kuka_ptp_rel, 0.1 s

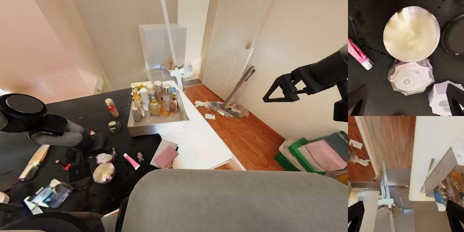R joints -67 114 -40 -143 -75 -59 4, 350 -250 313, 42 19 -89, -41 91 0, 89. L joints -96 96 -109 -114 -51 -48 -36, 246 345 99, 4 1 -100, -34 94 -1, 85. Torso joints 582. Base. Camera 62 60 508, 70 1 -71, 2 -100 1

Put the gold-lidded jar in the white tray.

L: PTP_REL {A1 -0.01, A2 0.43, A3 -0.19, A4 -0.38, A5 -0.29, A6 -0.25, A7 0.00}
L: GRIP(86.4)
